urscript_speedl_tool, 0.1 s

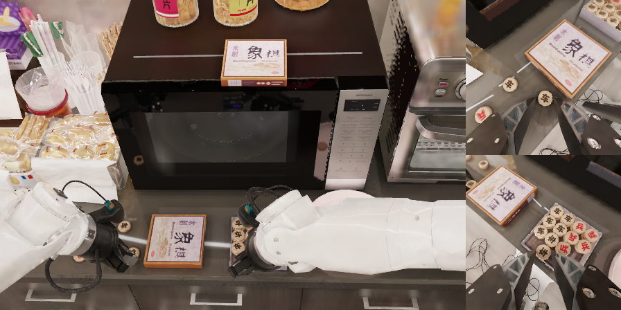R -6 816 448, -25 91 34, 81 0 59, 25. L -253 833 474, 31 91 29, 68 0 -73, 31. Camera 847, -4 75 66, 100 5 0

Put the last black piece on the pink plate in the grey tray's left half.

speedl(in_tool([0.000, 0.000, 0.000, 0.00, 0.00, 0.00]), a=5) # right
rq_move(129) # right
speedl(in_tool([0.000, 0.000, 0.000, -0.02, 0.02, -0.01]), a=5) # left
rq_move(184) # left
